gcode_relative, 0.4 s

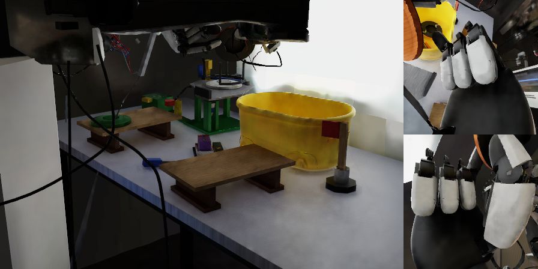R 491 57 310, 11 79 -61, -46 -50 -73, 10, tips 34 92 72, 35 56 76, 22 77 10, 38 76 -3, 52 74 -17. L 441 99 299, 79 -44 -43, -60 -70 -40, 42, tips 32 -102 75, 33 -34 78, 21 -71 12, 36 -70 -1, 51 -70 -13. Camera -400 -886 438, 60 74 -30, 78 -63 0

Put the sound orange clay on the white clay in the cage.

T1 G91 G1 X0.0 Y0.0 Z0.0 A0.0 B0.0 C0.0 S0.0
T2 G91 G1 X9.7 Y-3.7 Z-4.3 A0.0 B0.0 C0.0 S48.4
